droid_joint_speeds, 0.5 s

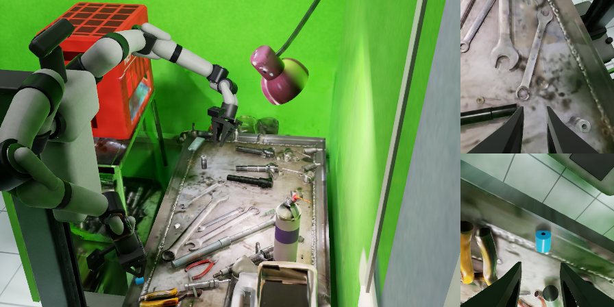R joints -63 75 -103 -125 -103 -30 -24, 227 -199 52, 19 10 -98, -49 87 -1, 35. L joints -39 77 -50 -82 21 -38 -80, 353 330 142, -21 -56 -80, -94 35 0, 21. Camera 628 -1183 1077, -13 83 -54, 99 15 0

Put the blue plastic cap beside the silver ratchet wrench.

[0.13, -0.10, 0.00, 0.13, -0.05, 0.09, 0.00, 0.59, 0.00, 0.00, 0.00, 0.00, 0.00, 0.00, 0.00, 0.76]
